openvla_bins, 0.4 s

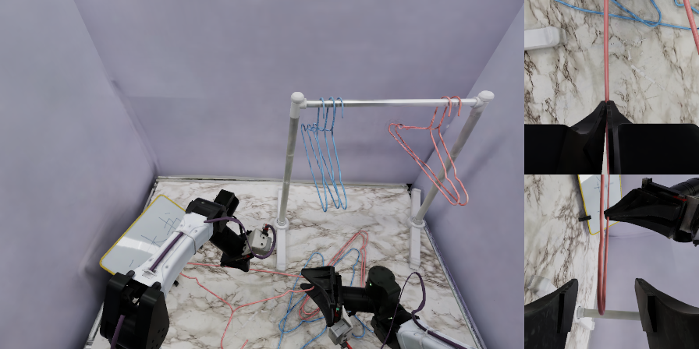R 117 290 724, -99 -2 16, -8 -80 -59, 62. L -42 263 765, 64 66 40, -19 63 -75, 3. Camera 896, 1 -69 -72

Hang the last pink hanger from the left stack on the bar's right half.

128 128 128 128 128 128 0 128 127 128 129 128 127 0
